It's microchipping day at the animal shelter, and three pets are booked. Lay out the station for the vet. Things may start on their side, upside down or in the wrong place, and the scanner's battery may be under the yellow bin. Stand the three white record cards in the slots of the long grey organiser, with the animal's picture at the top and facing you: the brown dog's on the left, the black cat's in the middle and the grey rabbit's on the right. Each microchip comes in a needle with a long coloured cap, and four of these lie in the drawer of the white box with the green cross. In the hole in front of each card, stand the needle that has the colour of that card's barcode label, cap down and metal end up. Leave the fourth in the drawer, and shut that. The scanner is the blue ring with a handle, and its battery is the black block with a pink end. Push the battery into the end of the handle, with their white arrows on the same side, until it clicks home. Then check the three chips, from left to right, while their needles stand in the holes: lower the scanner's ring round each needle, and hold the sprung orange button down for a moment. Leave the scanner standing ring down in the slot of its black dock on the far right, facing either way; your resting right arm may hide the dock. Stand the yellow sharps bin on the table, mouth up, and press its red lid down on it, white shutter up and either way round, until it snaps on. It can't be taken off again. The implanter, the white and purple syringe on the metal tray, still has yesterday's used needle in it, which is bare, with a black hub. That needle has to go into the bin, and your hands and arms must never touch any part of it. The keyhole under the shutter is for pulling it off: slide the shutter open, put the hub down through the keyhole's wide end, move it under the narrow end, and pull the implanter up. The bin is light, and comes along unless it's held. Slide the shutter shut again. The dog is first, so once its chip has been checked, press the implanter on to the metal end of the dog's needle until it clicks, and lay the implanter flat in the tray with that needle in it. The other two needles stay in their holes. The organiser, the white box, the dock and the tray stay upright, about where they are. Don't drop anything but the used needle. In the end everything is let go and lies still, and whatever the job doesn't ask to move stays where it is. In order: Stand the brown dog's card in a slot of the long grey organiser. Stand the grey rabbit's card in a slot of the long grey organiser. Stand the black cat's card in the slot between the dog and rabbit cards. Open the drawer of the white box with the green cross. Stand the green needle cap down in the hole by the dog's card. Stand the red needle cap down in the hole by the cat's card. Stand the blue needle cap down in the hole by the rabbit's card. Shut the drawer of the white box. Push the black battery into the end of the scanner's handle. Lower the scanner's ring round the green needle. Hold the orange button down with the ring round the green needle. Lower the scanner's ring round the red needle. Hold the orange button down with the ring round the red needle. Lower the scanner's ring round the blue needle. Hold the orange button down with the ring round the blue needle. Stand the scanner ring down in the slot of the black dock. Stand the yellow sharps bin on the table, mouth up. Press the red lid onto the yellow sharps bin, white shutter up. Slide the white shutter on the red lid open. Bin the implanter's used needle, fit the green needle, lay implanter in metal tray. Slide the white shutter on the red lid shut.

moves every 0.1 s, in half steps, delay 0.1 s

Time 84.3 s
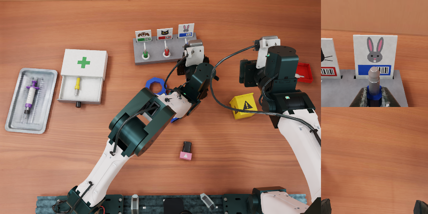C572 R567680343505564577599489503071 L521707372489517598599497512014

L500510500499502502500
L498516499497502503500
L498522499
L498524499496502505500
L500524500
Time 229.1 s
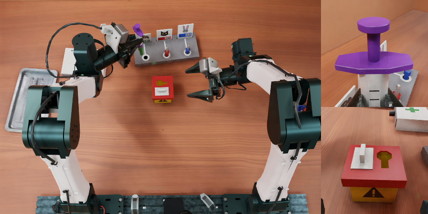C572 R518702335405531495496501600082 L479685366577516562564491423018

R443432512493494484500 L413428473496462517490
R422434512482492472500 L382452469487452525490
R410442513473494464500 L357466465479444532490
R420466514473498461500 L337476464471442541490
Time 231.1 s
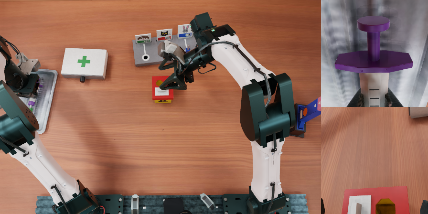C572 R497698337420556478496531595082 L390720329504599489600496493017

L487520510505502510490
L488508508505502507490
L489502507505502507490
L489502507505502507490
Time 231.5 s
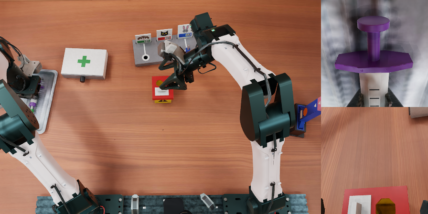C572 R497698337420556478496531595082 L389722329503599490600496493017

L489502507505502507490
L489502507505500507490
L489502507503500505490
L489502507503500505490
L489502507505500507490
R495496503505496488500 L489502507505500507520
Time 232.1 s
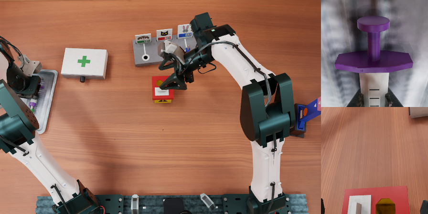C572 R497698337420556478496531595082 L389722329503599490600496492017

R489492509507492477500 L489502507505500507520
R493498505507488470500 L487474512506500508514
R501512498507488467500 L486442514508500509500
R507520498506492474500 L486400517508500509500
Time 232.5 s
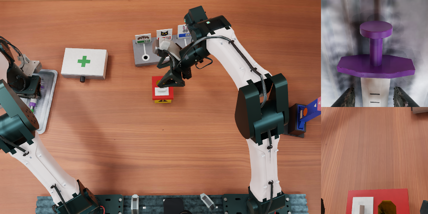C572 R495695337429566474496533594082 L389723329502599490600497492036

R509520502507494485500 L485358521511500509500
R506514502506496492500 L485356524514500512500
R504508501504496495500 L489374519514500512500
R502506501 L497402510511500509500
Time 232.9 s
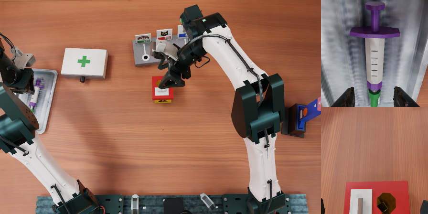C572 R496697337434570475497531595082 L388710329503599487600496492036

R500504500 L497416510512502508500
R498504499 L497434510512500508500
L496444515514500509500
L497450513514500509500
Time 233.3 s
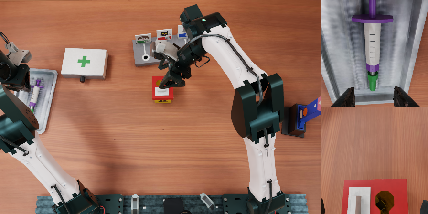C572 R497698337435571475496530595082 L389704328503599486600495492036

L497450513514500509500
L495450512512500508500
L495450512512500508500
L495454512512500508500
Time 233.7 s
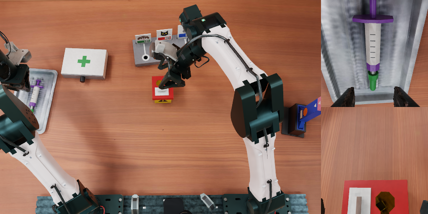C572 R496698337435571475496530595082 L388702329503599488600496492036

L498464509509500508500
L499480504505500504500
L499496502
L500506500
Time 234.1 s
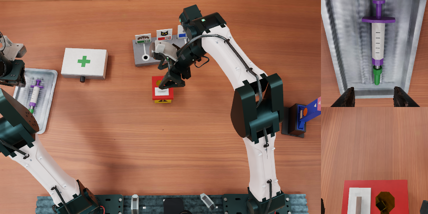C572 R496698337435571475496530595082 L387697330499600493600500492036

L501506498
L501506498
L501506498
L501506498
L501506498
L501506498
L501506498
L501506498
L501506498
L501506498
L501506498
L501506498
L501506498
L501506498
R504518498497502500500 L501504498
R507534495 L501506498
R508546494 L501504498
R508544496 L501504498
R504534501499504502500
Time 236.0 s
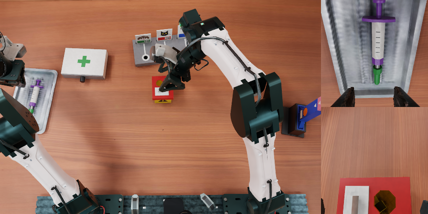C572 R497703337435571474496531595082 L387697330499600492600500492036

R504530501
R507520498
R507510498
R506508500
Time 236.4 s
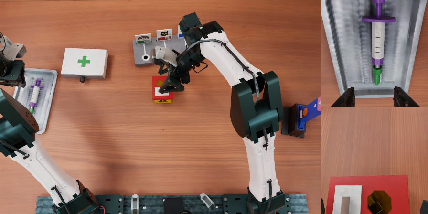C572 R497706337435571475496530595082 L387697330499600492600500492036

R506508500
R506506500
R506506500
R506504500
R504502501
